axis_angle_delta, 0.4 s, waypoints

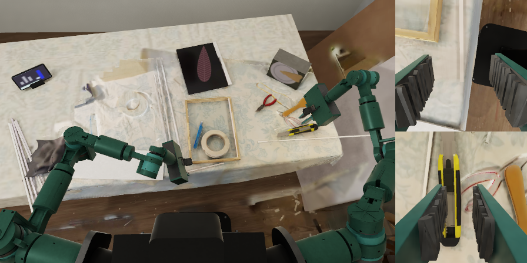R 518 -497 92, -7 25 -97, 97 23 -1, 21. L 308 29 61, 6 -26 -96, -97 -24 0, 47. Camera 2 -15 1155, 40 -1 -92, -1 -100 1

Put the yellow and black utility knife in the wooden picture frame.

right position: -0.3 -0.4 -1.1; gripper: 5.1
left position: 0.0 0.0 0.0; gripper: 4.7
